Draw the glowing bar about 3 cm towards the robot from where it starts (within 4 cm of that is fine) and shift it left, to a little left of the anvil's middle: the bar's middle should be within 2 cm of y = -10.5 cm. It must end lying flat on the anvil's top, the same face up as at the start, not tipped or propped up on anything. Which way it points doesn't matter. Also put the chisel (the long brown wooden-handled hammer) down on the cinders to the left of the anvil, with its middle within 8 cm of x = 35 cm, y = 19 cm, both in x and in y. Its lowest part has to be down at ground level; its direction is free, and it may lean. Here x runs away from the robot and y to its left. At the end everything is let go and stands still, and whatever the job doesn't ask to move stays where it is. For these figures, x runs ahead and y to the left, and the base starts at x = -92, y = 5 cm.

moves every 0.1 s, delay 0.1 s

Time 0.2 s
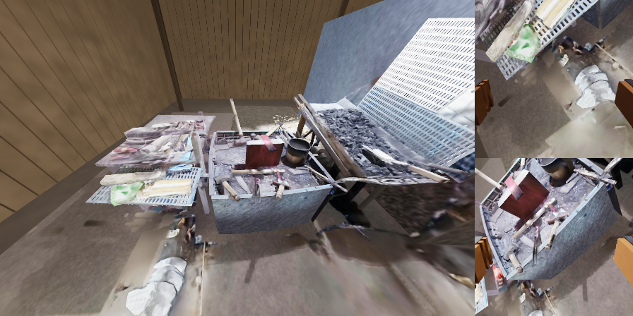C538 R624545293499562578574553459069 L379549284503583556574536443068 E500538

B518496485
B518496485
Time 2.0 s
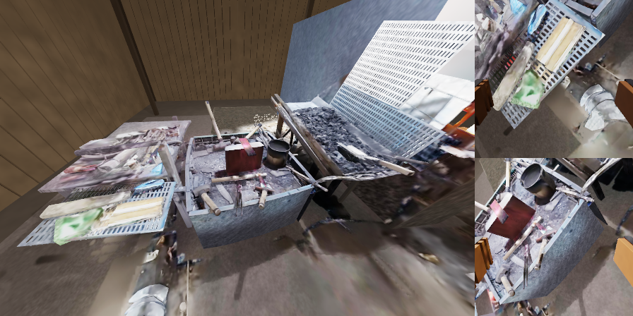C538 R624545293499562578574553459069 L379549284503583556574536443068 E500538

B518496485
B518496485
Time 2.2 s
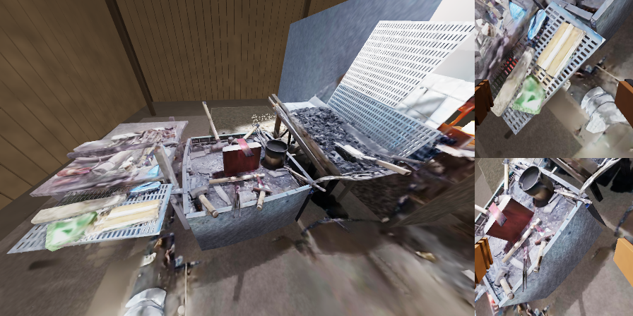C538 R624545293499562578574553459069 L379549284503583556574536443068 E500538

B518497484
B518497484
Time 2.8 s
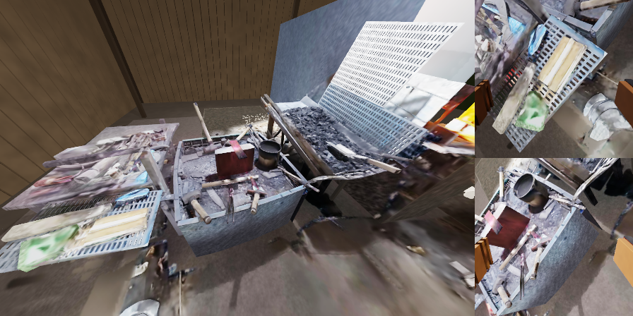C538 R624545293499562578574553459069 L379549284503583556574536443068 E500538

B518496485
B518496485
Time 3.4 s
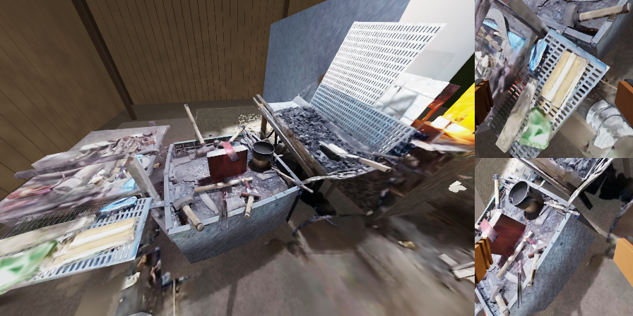C538 R624545293499562578574553459069 L379549284503583556574536443068 E500538

B518496484
B518496485
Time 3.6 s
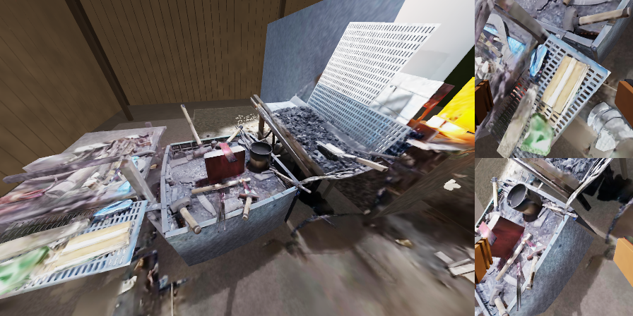C538 R624545293499562578574553459069 L379549284503583556574536443068 E500538

B518496485
B518496485
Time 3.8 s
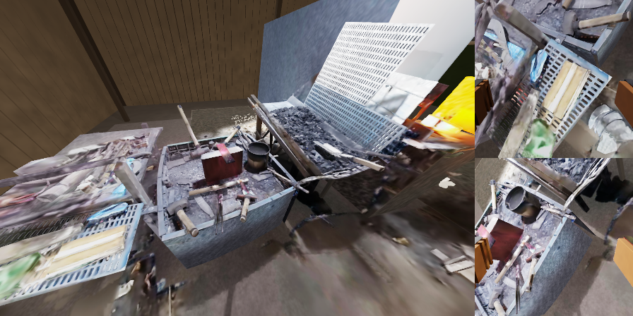C538 R624545293499562578574553459069 L379549284503583556574536443068 E500538

B518497485
B518497485
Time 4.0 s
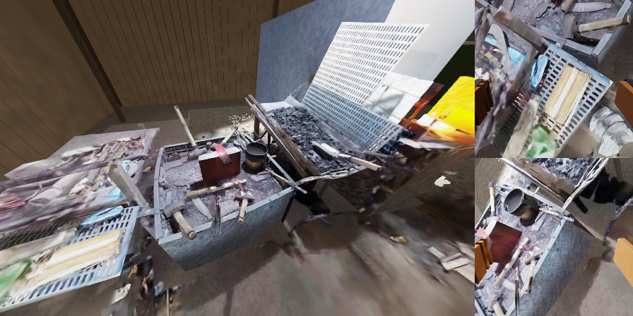C538 R624545293499562578574553459069 L379549284503583556574536443068 E500538

B519497485
B519496485
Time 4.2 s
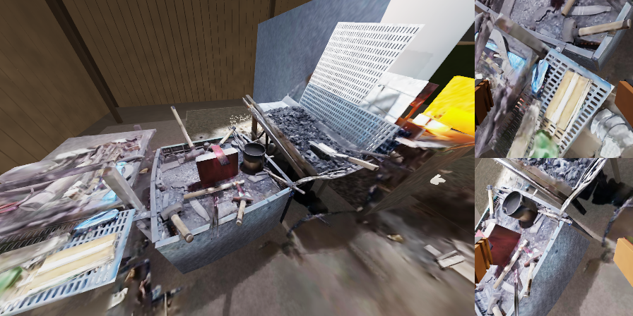C538 R624545293499562578574553459069 L379549284503583556574536443068 E500538

B519496485
B518496485
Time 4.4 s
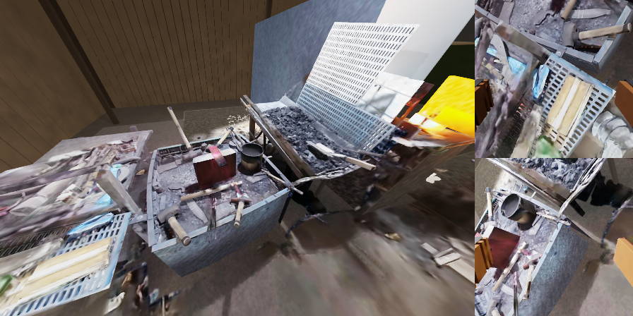C538 R624545293499562578574553459069 L379549284503583556574536443068 E500538

B518496485
B518496484
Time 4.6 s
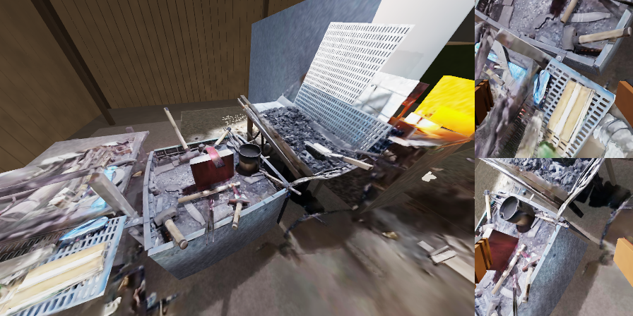C538 R624545293499562578574553459069 L379549284503583556574536443068 E500538

B518496485
B519496485
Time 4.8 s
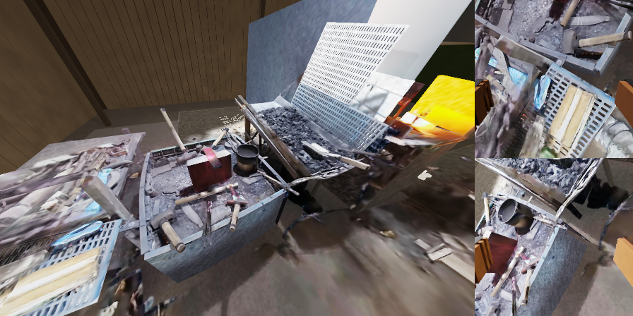C538 R624545293499562578574553459069 L379549284503583556574536443068 E500538

B519496485
B519497484
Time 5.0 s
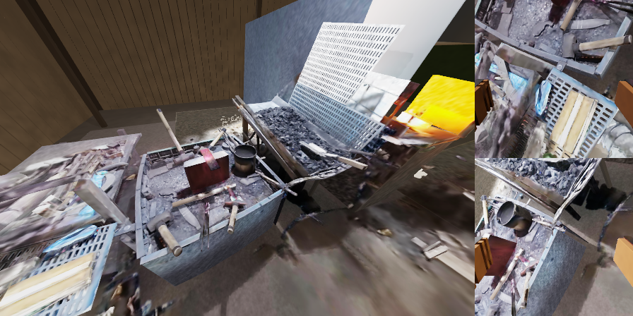C538 R624545293499562578574553459069 L379549284503583556574536443068 E500538

B518497484
B518497485
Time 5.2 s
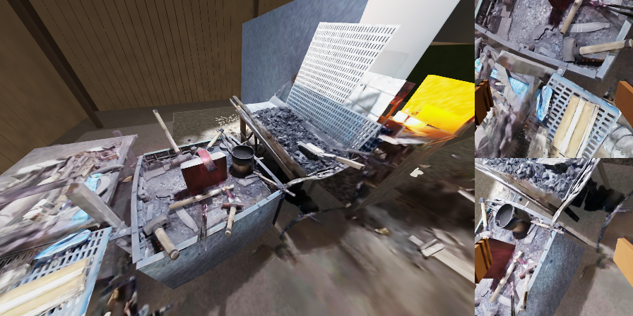C538 R624545293499562578574553459069 L379549284503583556574536443068 E500538

B518496485
B518496485
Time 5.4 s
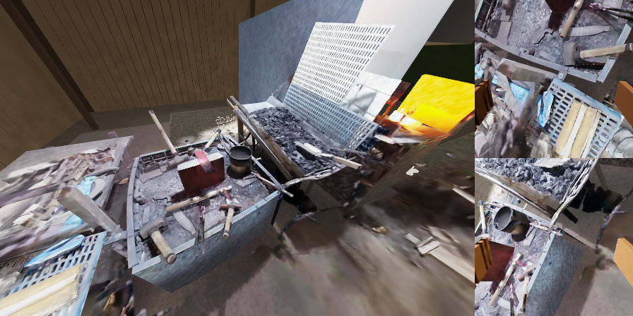C538 R624545293499562578574553459069 L379549284503583556574536443068 E500538

B518496485
B519496485
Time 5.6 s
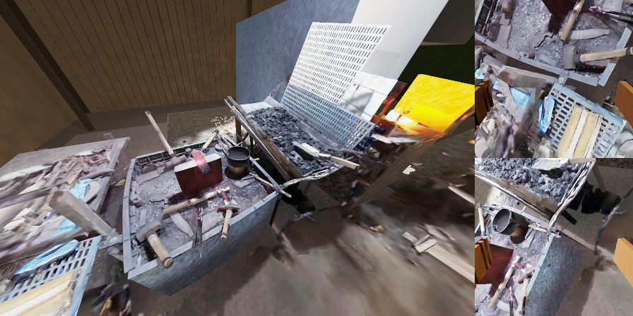C538 R624545293499562578574553459069 L379549284503583556574536443068 E500538

B519496484
B519496484
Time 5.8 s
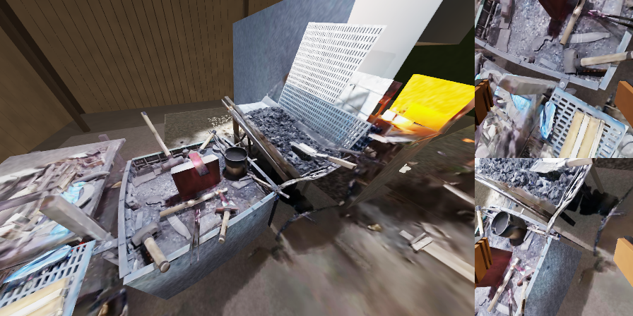C538 R624545293499562578574553459069 L379549284503583556574536443068 E500538

B518496485
B518497485
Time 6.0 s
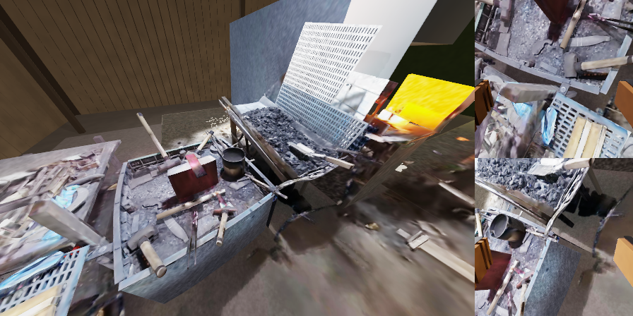C538 R624545293499562578574553459069 L379549284503583556574536443068 E500538

B518497485
B518497485
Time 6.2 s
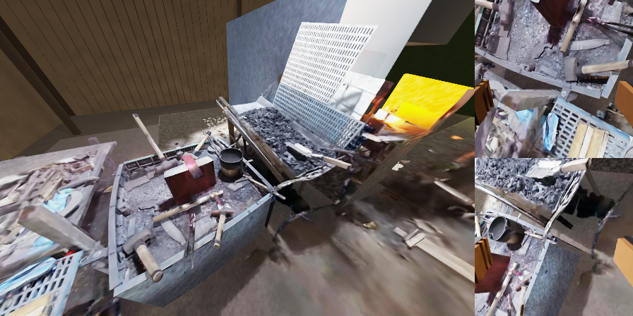C538 R624545293499562578574553459069 L379549284503583556574536443068 E500538

B519496485
B519496484
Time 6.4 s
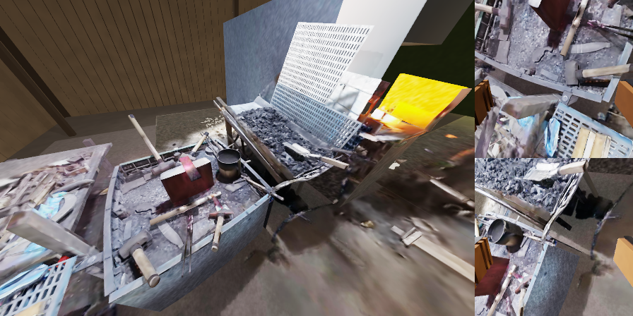C538 R624545293499562578574553459069 L379549284503583556574536443068 E500538

B519496485
B518496485
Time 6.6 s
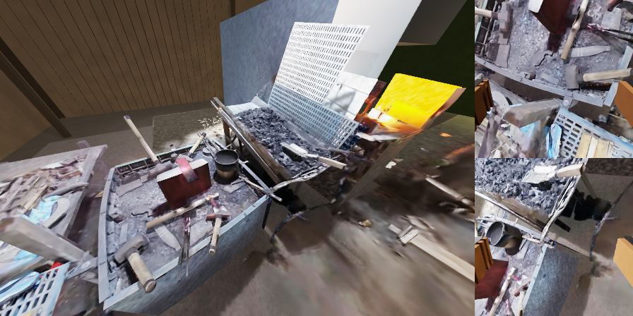C538 R624545293499562578574553459069 L379549284503583556574536443068 E500538

B518496485
B518496484
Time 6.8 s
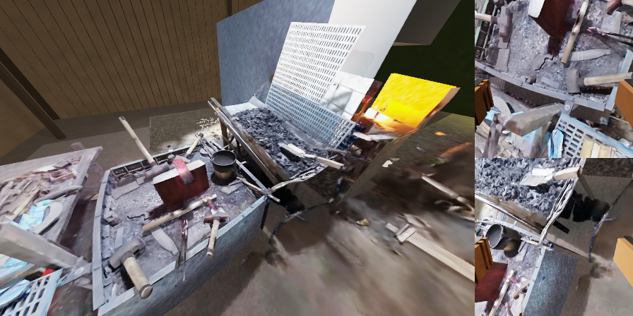C538 R624545293499562578574553459069 L379549284503583556574536443068 E500538

B518497484
B519497484
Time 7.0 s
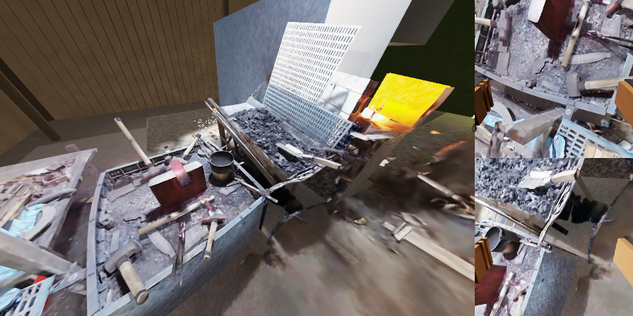C538 R624545293499562578574553459069 L379549284503583556574536443068 E500538

B519497485
B519496485
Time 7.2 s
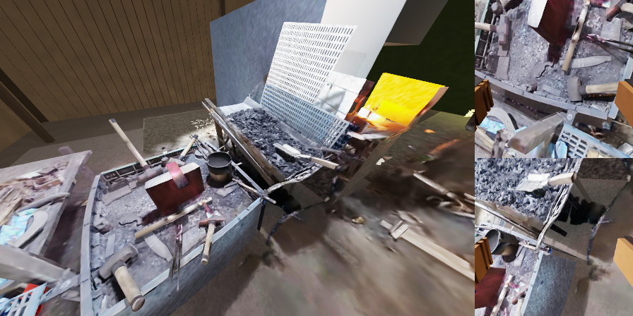C538 R624545293499562578574553459069 L379549284503583556574536443068 E500538

B519496485
B518496485
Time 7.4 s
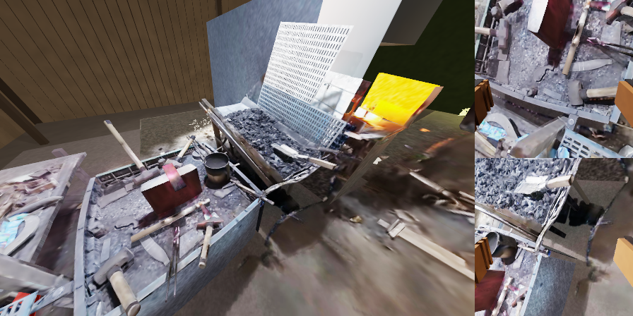C538 R624545293499562578574553459069 L379549284503583556574536443068 E500538

B518496485
B518497485
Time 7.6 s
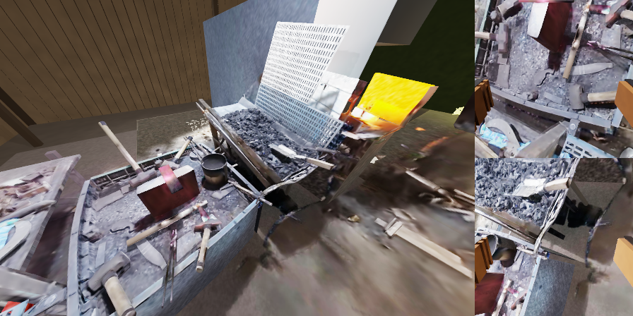C538 R624545293499562578574553459069 L379549284503583556574536443068 E500538

B518497485
B519497485
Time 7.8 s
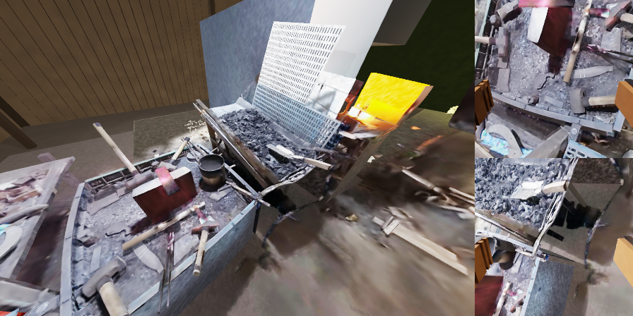C538 R624545293499562578574553459069 L379549284503583556574536443068 E500538

B519496485
B519496485
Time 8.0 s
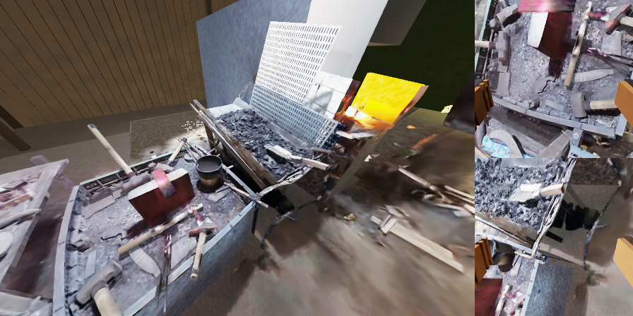C538 R624545293499562578574553459069 L379549284503583556574536443068 E500538

B519496485
B518497484
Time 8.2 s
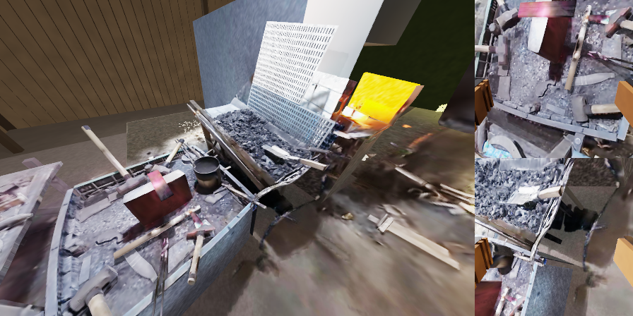C538 R624545293499562578574553459069 L379549284503583556574536443068 E500538

B518497484
B518497484
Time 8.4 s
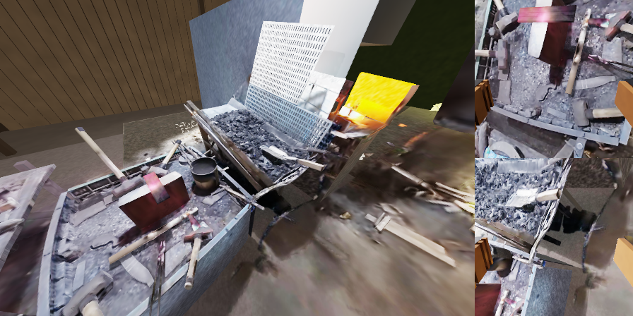C538 R624545293499562578574553459069 L379549284503583556574536443068 E500538

B518496485
B519496485
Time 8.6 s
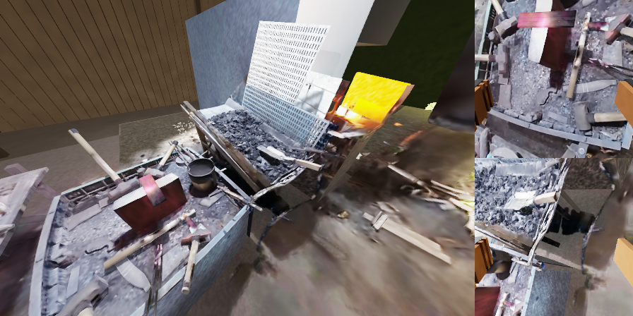C538 R624545293499562578574553459069 L379549284503583556574536443068 E500538

B519496485
B519497485
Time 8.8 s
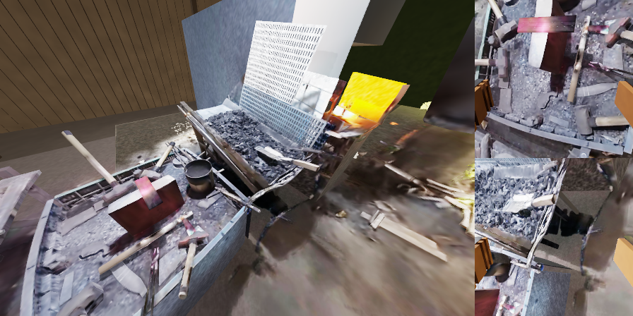C538 R624545293499562578574553459069 L379549284503583556574536443068 E500538

B519497485
B518497485
